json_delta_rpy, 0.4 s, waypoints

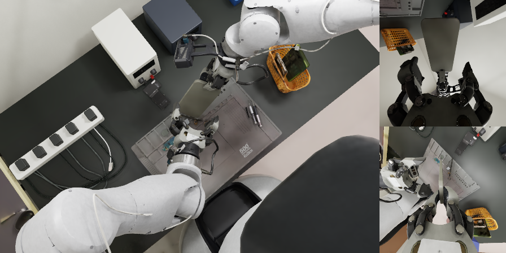R 402 -127 257, 0 49 -87, 65 -66 -37, 9. L 376 -65 218, 62 -67 -41, 78 54 31, 96. Camera 237 59 1081, 13 -10 -99, -61 -79 0

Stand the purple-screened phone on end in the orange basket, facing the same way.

{"right": {"position": {"x": -6.4, "y": -19.3, "z": 11.5}, "rotation": {"roll": -3.7, "pitch": -5.8, "yaw": 10.0}, "grip": 0.00}, "left": {"position": {"x": -14.4, "y": 16.0, "z": 8.7}, "rotation": {"roll": 0.1, "pitch": 0.1, "yaw": -0.1}}}
